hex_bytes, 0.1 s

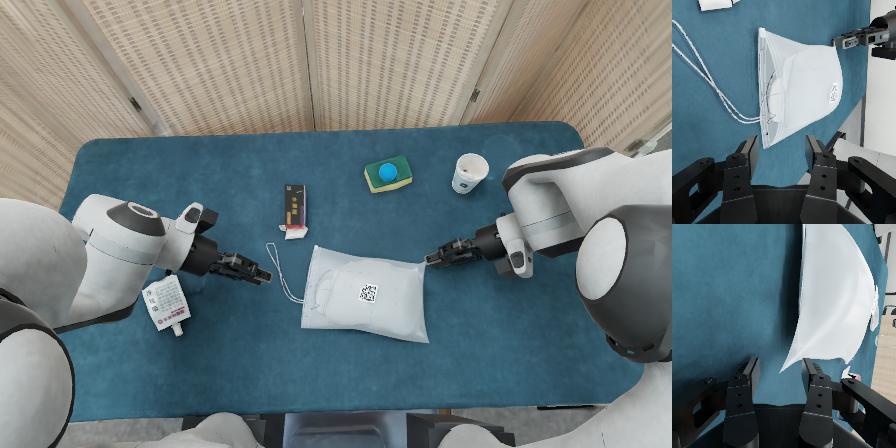R 219 837 273, -79 61 -11, -60 -79 -8, 39. L -173 753 212, 77 61 -16, 60 -79 -13, 42. Camera 872, -2 92 40, 100 2 0

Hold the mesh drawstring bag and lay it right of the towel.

8058398477EF8027F0889800800800800800800816
